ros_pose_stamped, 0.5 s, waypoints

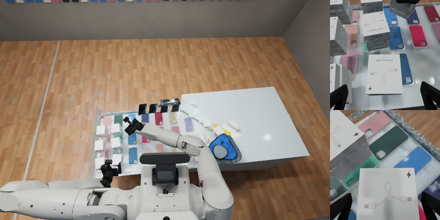R 590 281 75, 40 53 -75, 80 -61 0, 88. L 270 364 145, 78 -1 -62, -2 -100 0, 89. Camera 8 3 1411, 48 -2 -88, -3 -100 0
right_pose: {position: {x: 0.5902, y: 0.2811, z: 0.0746}, orientation: {x: -0.838, y: -0.414, z: -0.318, w: 0.159}}
right_gripper: {position: 0.0876}
left_pose: {position: {x: 0.2703, y: 0.3635, z: 0.1450}, orientation: {x: 0.900, y: -0.010, z: 0.436, w: 0.003}}
left_gripper: {position: 0.0889}

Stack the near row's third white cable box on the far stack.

right_pose: {position: {x: 0.5855, y: 0.2800, z: 0.1068}, orientation: {x: -0.838, y: -0.414, z: -0.318, w: 0.159}}
right_gripper: {position: 0.0900}
left_gripper: {position: 0.0897}
